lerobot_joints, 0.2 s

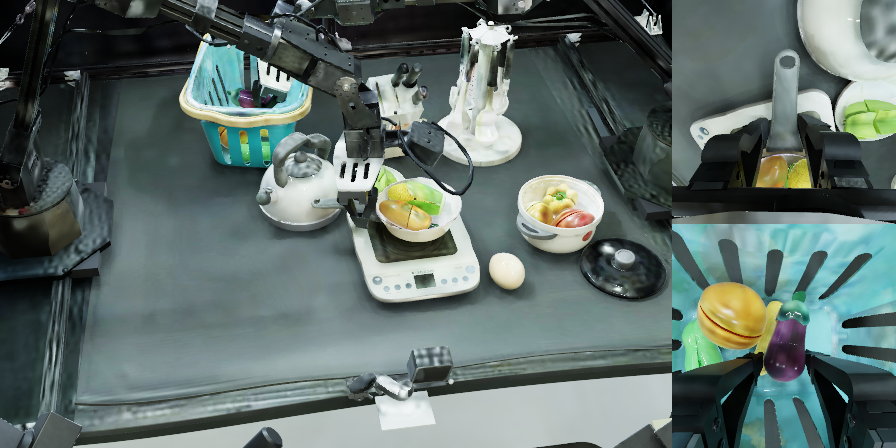R joints -19 48 -40 -7 57 -5, 224 136 58, 23 35 -91, 96 -20 17, 34. L joints -8 21 6 -2 54 7, -66 21 68, -5 -13 -99, 97 -26 -1, 27. Camera -1005 192 887, 74 -11 -66, -14 -99 0
{"right_j1.pos": -19.2, "right_j2.pos": 48.5, "right_j3.pos": -40.3, "right_j4.pos": -6.7, "right_j5.pos": 57.0, "right_j6.pos": -5.4, "right_grip.pos": 56, "left_j1.pos": -7.7, "left_j2.pos": 20.9, "left_j3.pos": 5.6, "left_j4.pos": -1.9, "left_j5.pos": 54.4, "left_j6.pos": 7.3, "left_grip.pos": 45}

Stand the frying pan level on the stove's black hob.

{"right_j1.pos": -19.4, "right_j2.pos": 48.3, "right_j3.pos": -41.1, "right_j4.pos": -6.5, "right_j5.pos": 56.5, "right_j6.pos": -5.3, "right_grip.pos": 0, "left_j1.pos": -7.9, "left_j2.pos": 22.2, "left_j3.pos": 6.2, "left_j4.pos": -1.9, "left_j5.pos": 54.6, "left_j6.pos": 7.2, "left_grip.pos": 79}
